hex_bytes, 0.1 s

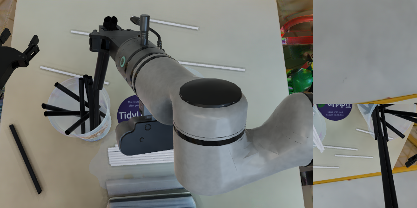R -75 466 262, -37 66 65, -93 -31 -20, 20. L -307 646 346, 25 26 93, 97 -1 -25, 64. Camera 849, 0 96 29, 100 0 0

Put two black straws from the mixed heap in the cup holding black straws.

800800800800800800BED800800800800800800000
